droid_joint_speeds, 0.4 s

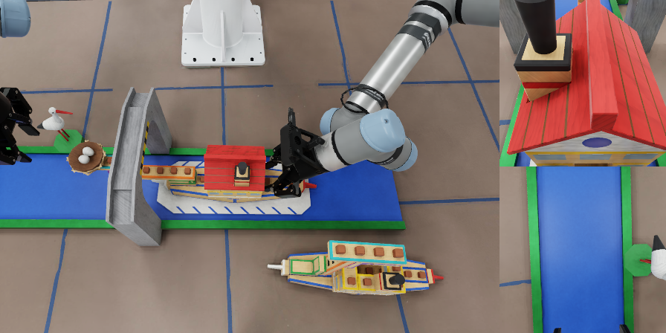R joints 60 -71 114 -106 127 134, 510 -395 216, -1 1 -100, -100 7 1, 57. L joints -44 -132 -59 -165 -136 6, 545 88 73, -6 -63 -78, -100 9 0, 58. Camera 845 -9 791, -42 7 -91, 8 100 5

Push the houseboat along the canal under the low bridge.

[0.00, 0.00, 0.00, 0.00, 0.00, 0.00, 0.35, 0.15, -0.36, 0.25, 0.10, 0.14, -0.01, 0.34]
